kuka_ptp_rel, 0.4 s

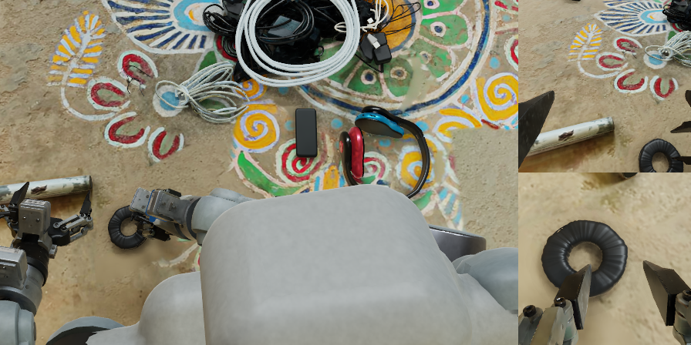R joints -51 85 -40 73 14 -37 2, 280 230 42, 25 52 -82, 90 -44 0, 46. L joints 118 -60 -49 -115 -24 7 16, 308 336 238, 80 -21 -57, -27 -96 -2, 101. Camera 26 42 1480, 20 -3 -98, -15 -99 0

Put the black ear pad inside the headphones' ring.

R: PTP_REL {A1 3.00, A2 1.33, A3 -3.87, A4 -4.32, A5 5.04, A6 2.82, A7 2.42}
R: GRIP(45.6)
